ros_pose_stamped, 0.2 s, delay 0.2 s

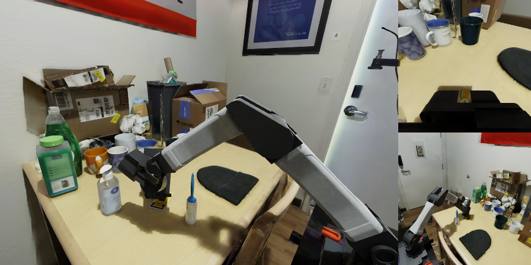R 526 102 14, 57 -59 -57, -72 -69 -1, 0. Camera 107 409 425, 61 -72 -33, -75 -66 5
pose: {position: {x: 0.5260, y: 0.1024, z: 0.0136}, orientation: {x: 0.814, y: -0.350, z: 0.427, w: 0.180}}
gripper: {position: 0.0000}

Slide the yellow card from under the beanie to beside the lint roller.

pose: {position: {x: 0.4723, y: 0.1716, z: 0.0068}, orientation: {x: 0.854, y: -0.314, z: 0.387, w: 0.153}}
